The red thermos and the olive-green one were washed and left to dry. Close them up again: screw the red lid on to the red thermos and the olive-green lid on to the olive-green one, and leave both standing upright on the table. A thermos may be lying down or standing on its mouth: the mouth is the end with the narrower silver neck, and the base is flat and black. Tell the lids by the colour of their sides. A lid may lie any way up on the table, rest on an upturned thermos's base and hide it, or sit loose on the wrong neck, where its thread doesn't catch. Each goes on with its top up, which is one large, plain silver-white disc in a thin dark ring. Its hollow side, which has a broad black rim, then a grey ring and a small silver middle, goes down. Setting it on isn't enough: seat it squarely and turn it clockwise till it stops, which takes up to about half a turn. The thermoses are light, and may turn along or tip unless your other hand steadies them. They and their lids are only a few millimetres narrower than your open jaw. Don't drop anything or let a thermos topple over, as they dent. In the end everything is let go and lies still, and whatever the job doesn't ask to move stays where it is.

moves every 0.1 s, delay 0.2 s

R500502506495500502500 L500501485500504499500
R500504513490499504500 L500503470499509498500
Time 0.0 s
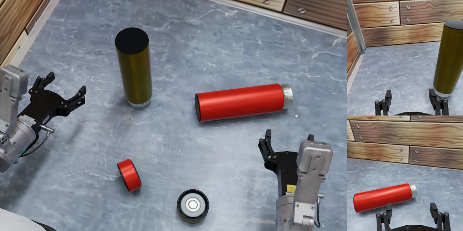C562 R554676331513525596599498487070e528669191 L446683365541526587590501457070e392674232

R500496512496499503500 L497504478499506499500
R501495513496499503500 L498504478499505499500
R501503515490499505500 L502504469499508498500
R502498518491500505500 L501506467499508499500
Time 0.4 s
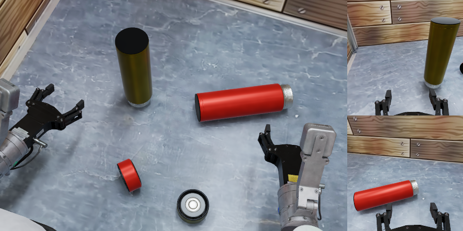C562 R554678334511535593599502487070e530671198 L446684356549526583586498449070e387671227

R502496520491500506500 L503508467499509499500
R501497522488499508500 L506508466498510498500
R503494519492499506500 L504507474498507499500
R505492521492500507500 L506507475499507500500
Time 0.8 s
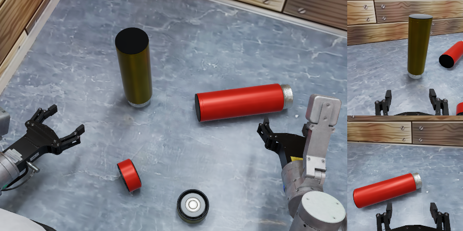C562 R554681340506552585599509487070e533673211 L448686343561524576579495439070e382665219

R503498522487500510500 L510508470500510499500
R504492528488500512500e572469537 L513510470499511499500
R509499525482500511500e581456539 L513513473498510499500
R513501526479501513500e573449548 L514511477499509499500
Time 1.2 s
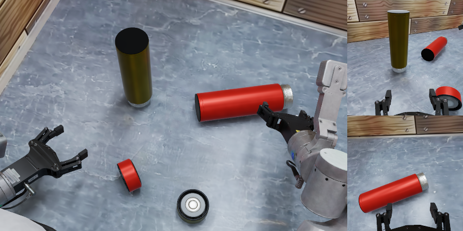C562 R553679347498562578597520487070e540671227 L452688332570524567570493429070e377660215

R517499527477502515500e561445555 L514511479500509500500
R520495529477504516500e546444558 L514511482500509500500
R522491532479506517500e532444559 L514511485500508500500
R519487534483507516500e518447556 L513510489501507500500
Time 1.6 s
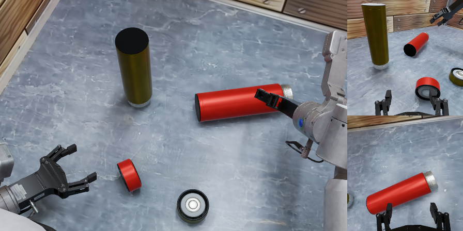C562 R552681355486575565593533483070e558659239 L458692323579523557560492420070e375659215

R516485534487508513500e506454549 L513509491501506501500
R500494525490509512500 L513509494502506501500
R488503518491510513500 L513507495502506501500
R483512506491511512500 L511508498502505501500
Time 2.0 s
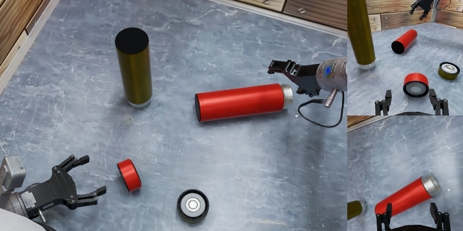C562 R557679366473583548581547465070e564642258 L463695318584523550552494415070e374660217

R483515498491512511500e501496502 L510507499503504501500
R485516495491513509500e503501497 L508507500503503501500
R494518493490515505500 L508506501503503501500
R491515495492516504500 L505504500502502501500
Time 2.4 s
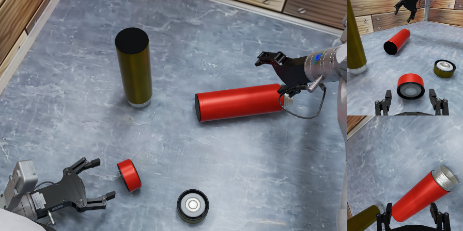C562 R550684368466584542562553443070e561640263 L468698318587522545546498411070e374662221

R488513496492515503500 L502502500
R489511496491515501500
R491509497492515499500
R492505499496509499500
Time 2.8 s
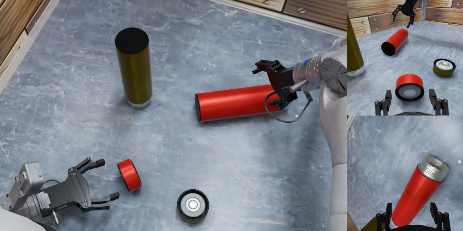C562 R548690366472588538546547425070e560642262 L469699318587522544545500411070e375663222

R493505499495508499500
R496507498492511497500
R496503500494508497500
R500502500493509495500
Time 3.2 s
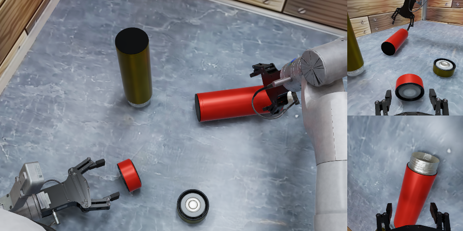C562 R546692365480592534533539414070e557642264 L469699318587522544545500411070e375663222

R502504499491513494500
R503503501491511492500
R503501502491510492500
R501498503495505495500
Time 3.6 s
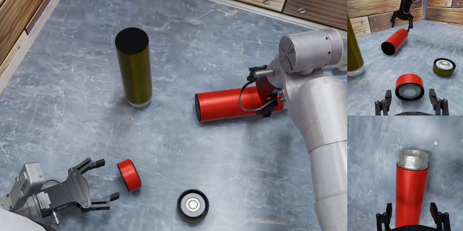C562 R545695364490596525520526406070e558636268 L469700318587522544545500411070e375663222

R501496502
hold
hold
hold
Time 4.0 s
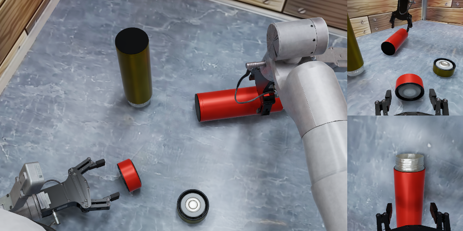C562 R545695365497598520515521403070e557630273 L469700318587522544545500411070e375663223

R500507502 L505501503499500501500
R500515504 L511502505498500503500
R498517505 L513501507
R498516504e485513502 L513498507
R498516502e484516501 L511502506
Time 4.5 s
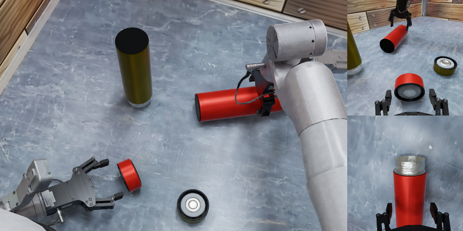C562 R546699366497598520515520403070e555630274 L472701319587525543544500410070e375665224

R491517501 L510504506
R494515501 L509506505
R497513502 L508507505
R498511502 L507508504
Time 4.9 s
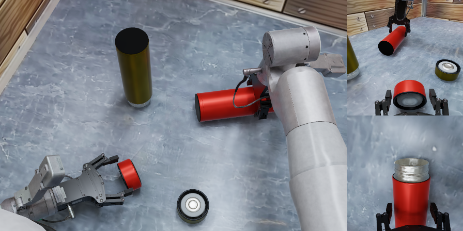C562 R545704367497598520516520403070e549634275 L476702321587525543544500410070e378667227

R498510501e491507501 L505508503
R499505501e493507499 L503508502
R494503499 L502508502
R497501499 L502505502
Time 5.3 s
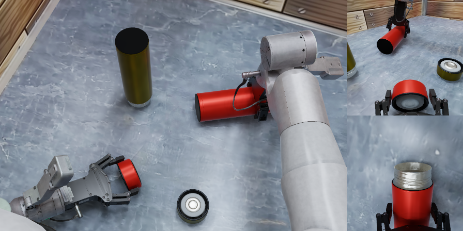C562 R546708368498598520516520403070e547634276 L478705322587525543544500410070e380669229

L501501501
R499500500501500500460 L501499501500499500460
R499501500501500500460 L500499501500499500460
R500501500500501500460 L501499500500500499460
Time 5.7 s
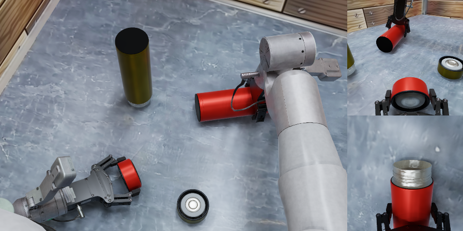C562 R545708368497598520516520403068e546635276 L479707322587525543544500410068e381670229

R501501500500501500460 L500499500500500499460
R501501500500500500460 L500499500500500500460
R500493500 L500494500
R500485499 L500488500
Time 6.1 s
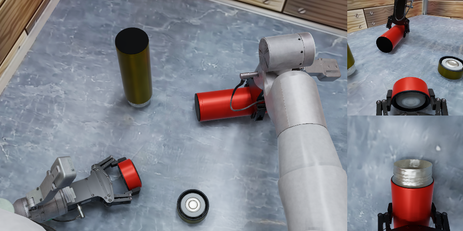C562 R545708368497598520516520403066e546636276 L479707322587525543545500410066e381670229

R500477502 L499484501
R500474503 L499482501
R500481504 L499489501
R501491504 L499496501
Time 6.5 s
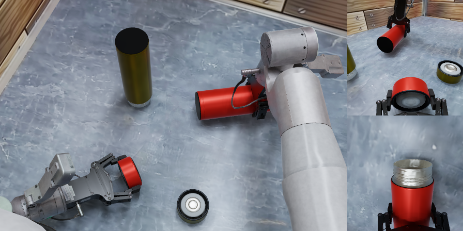C562 R545703367497598519515519403066e548635275 L479703322587525543545500410066e381669228

R500497501
R500497501
R500497502
R500497502
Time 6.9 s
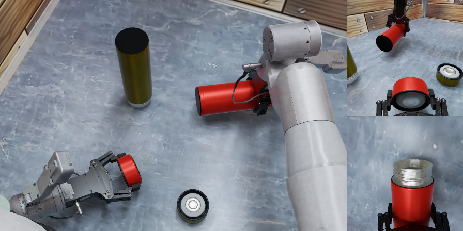C562 R545701367497598519515520403066e549634275 L479701322587525543545500410066e380669228

R500498501
hold
hold
hold
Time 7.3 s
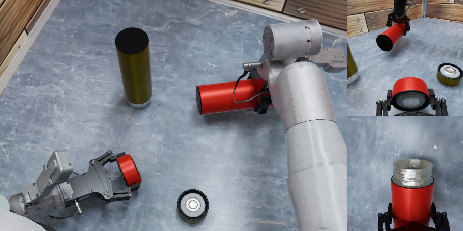C562 R545700368497598520516520403066e550634275 L479701322587525543545500410066e380669228

hold
R499494495503498496490
R499489489506495492490
R501487482509492488490
R502486477510492487490
R499486476510491487490
R500486478511490486490
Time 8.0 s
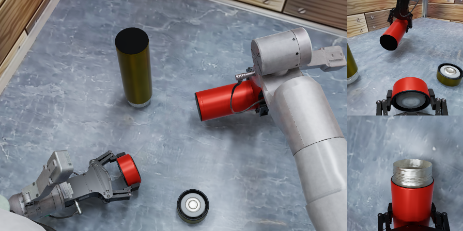C562 R544694364507595530525528407066e559636267 L479701323587525543545500410066e380669228

R499487480511491486490
R498488480510491486490
R497489482510491487490e521489481
R498489483511491487490e521486483
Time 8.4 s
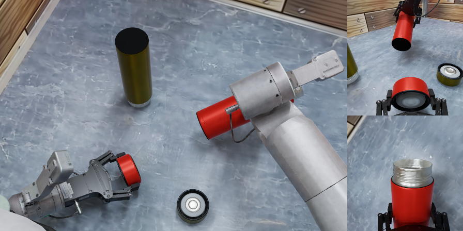C562 R544688356521586547544535417066e569637257 L479701323587525543545500410066e380669228

R502487485511491485490
R500488486511491486490
R498491486511491487490
R498493485510491487490
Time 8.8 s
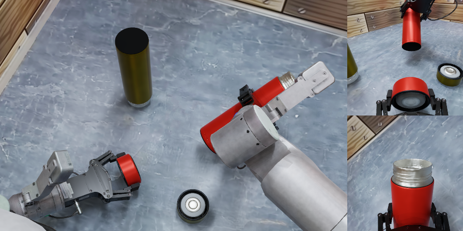C562 R543682350530571563561536430066e576634249 L479701323587525543545500410066e380669228

R498495486510491486490e510494487
R498495487510491486490e508495487
R499494488510491487490
R499495488510492487490
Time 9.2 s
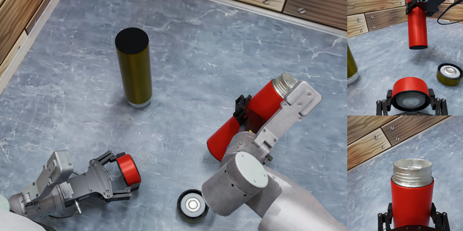C562 R542678345534553578577532445066e580632243 L479701323587525543545500410066e380669228

R499499486510492487490
R498500487510491487490
R500502487509492486490
R500503487510492486490
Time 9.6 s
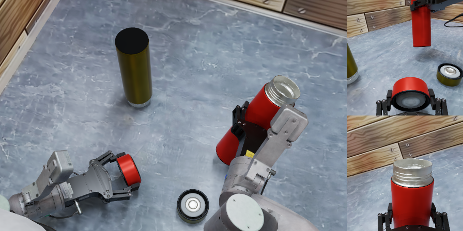C562 R541675341531532590589523461066e582632238 L479701323587525543545500410066e380669228

R501507489510492487490e500510480
R502511491509492487490e498513480
R503513493507495490490
R503511496505496492490
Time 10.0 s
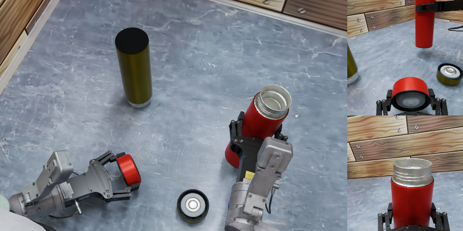C562 R540674337523510597597510476066e583634232 L479701323587525543545500410066e380669228

R501509499504497494490
R501509500502498496490
R499507500
R499506500e496509493
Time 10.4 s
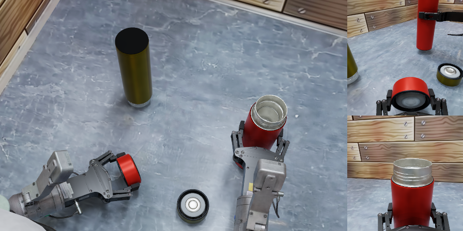C562 R541678336518501598598500482066e582637229 L479701323587525543545500410066e380669228

R499506500e495511492
R501508499
R499504500
hold
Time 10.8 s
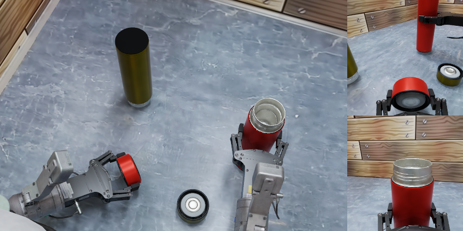C562 R541680335517501598598499483066e581639227 L479701323587525543545500410066e380669228

R499498501
hold
hold
hold
hold
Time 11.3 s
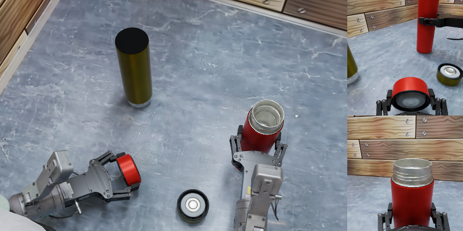C562 R541681335517501598598499483066e581640227 L479701323587525543545500410066e380669228

R500502500
R500503500
R500504500
R500504500
R500505500
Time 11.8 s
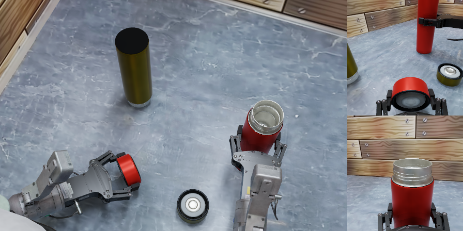C562 R541682336517500598598499483066e581640227 L479701323587525543545500410066e380669228

R499505500e497506495
R499505499e497507494
R500507498
R500500500500500500490
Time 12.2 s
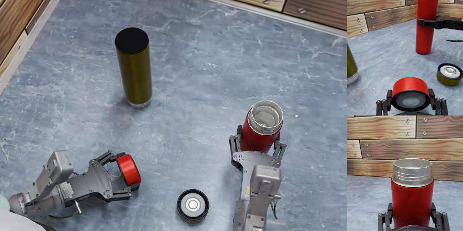C562 R541682336517499599599500483066e580641227 L479701323587525543545500410066e380669228

hold
hold
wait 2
R500501500500500500514 L507495497496504499490
R500501500500500500505 L514490495493508499490
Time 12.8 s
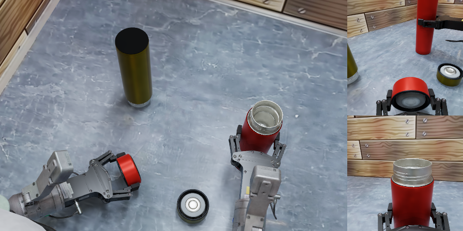C562 R541682336517499599599500483066e580642226 L479701323587525543545500410066e380669230

L520479495492511500490
L523473494490514500490
L515480498495509499490
L515481499495508499490
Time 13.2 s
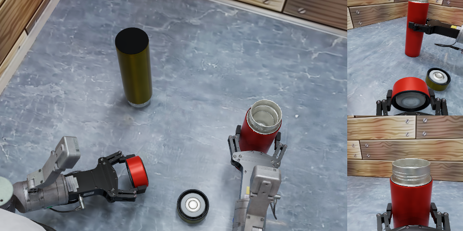C562 R541682336517499598598500483069e580642226 L486695319592530525530486406066e380671237

L520477492490513500490
L514480498495509500490
R498500491e499503490 L514480499495509500490
R497500483e500503484 L519476493490514500490
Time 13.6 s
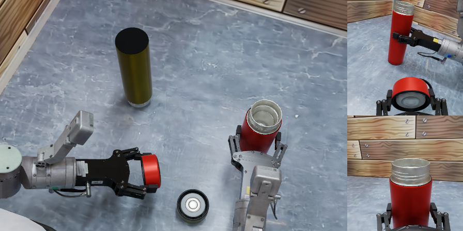C562 R541682336517499598598500483069e580642226 L491688317595531511519477404066e382673248

R497503473499500499500 L521470496490516499490
R497503468499499498500 L520471498491515500490
R500499467500493494500 L519472498491515500490
R504495468502488490500 L519471497491516499490
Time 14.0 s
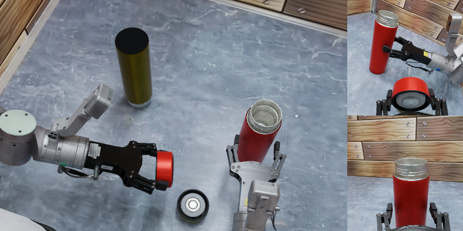C562 R539682327516498599599498484069e581640219 L499677314594530484497462408066e387673266

R509491470503487488500e514471472 L516476498492515500490
R509489472503487487500e512470473 L514480499493513500490e509481543
R505486475504487487500 L509489500496507500490e499485528
R500483478504487487500 L502501503
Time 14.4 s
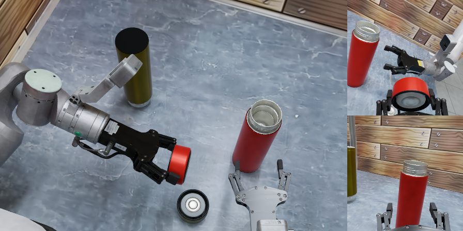C562 R539678317498492600599485501069e585633212 L505667312589526463479451415066e393670281

R492485487505487488500 L500502501
R486487496506486488500
R484490503506486488500 Le491493506
R486492507507486488500 Le489492507
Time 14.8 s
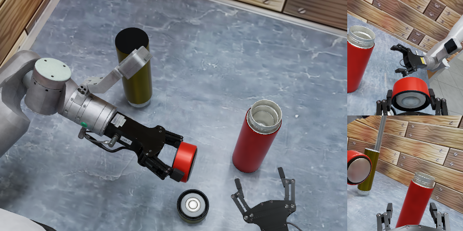C562 R534672309472487595591465522069e588624206 L506665312588525459476450417066e392666287

R487494509508486489500 L499503501
R487495510508486489500
R488495509508486489500
R489495509508486490500
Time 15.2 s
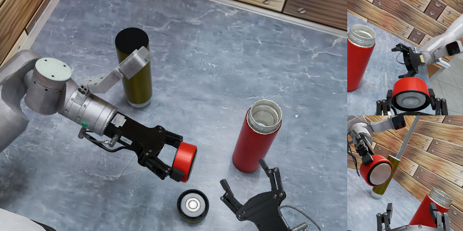C562 R528670311452485586579450535069e589623208 L506666312587526459476450417066e391665289

R490496509507486490500 Le491493505
R491496508508485490500 Le491493506
R493496508508485490500 L498502500
R493497508508486490500
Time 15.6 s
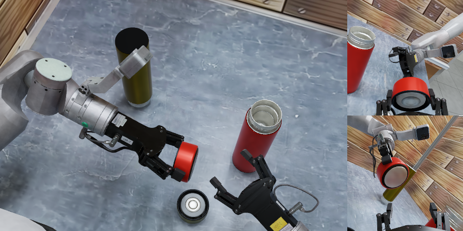C562 R522670313432486572561435545069e589625213 L506665312588525459476450417066e390664290

R493496507508486490500
R494496506507486491500
R497496506505491494500
R497496506505491494500
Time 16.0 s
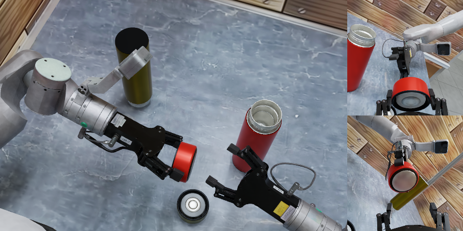C562 R519670314416491553540423550069e588627220 L506666312588526459476450417066e389663290

R494498503506486492500 Le495495504
R495496504507486492500 Le495495504
R496495505506488492500
R498496504503494496500
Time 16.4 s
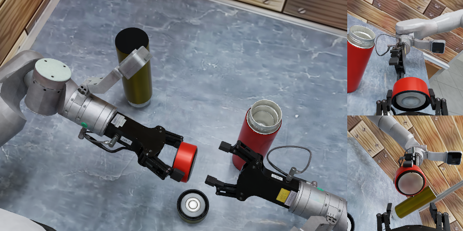C562 R517669314407497537523416550069e587627227 L506665312588525459476450417066e388662291

R500495504502497498500
R501498502e500503497
R500498501e500509491
Re500508491
